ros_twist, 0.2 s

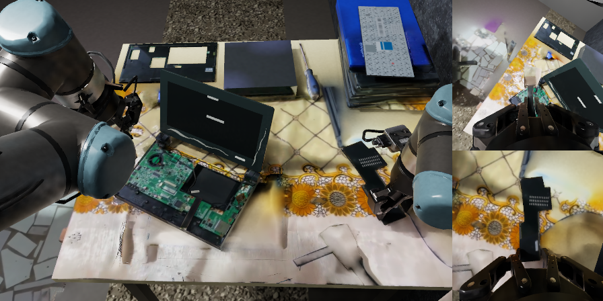R 363 -280 10, 0 0 -100, 29 -96 0, 55. L 441 251 159, 24 -4 -97, 49 -86 15, 19. Camera 1 4 716, 59 7 -81, 4 -100 -6

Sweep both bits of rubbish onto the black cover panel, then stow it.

right_twist: {linear: {x: 0.000, y: 0.000, z: 0.000}, angular: {x: 0.00, y: 0.00, z: 0.00}}
right_gripper: {position: 0.015}
left_twist: {linear: {x: -0.021, y: -0.012, z: 0.018}, angular: {x: -0.06, y: 0.05, z: 0.05}}
left_gripper: {position: 0.000}
